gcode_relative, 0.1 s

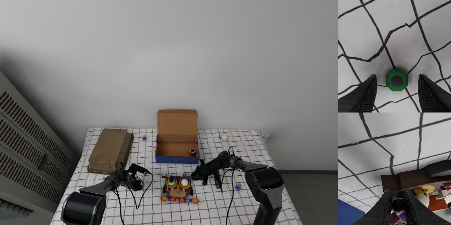R 280 -91 45, -10 63 -77, -98 5 18, 14. L 243 246 23, 19 -8 -98, -37 -93 1, 45. Camera -67 48 936, 69 1 -73, 1 -100 0

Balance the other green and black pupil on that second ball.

T1 G91 G1 X0.0 Y0.0 Z0.0 A0.0 B0.0 C0.0 S8.2
T2 G91 G1 X0.0 Y-0.2 Z-2.6 A0.3 B-0.1 C-0.5 S44.1
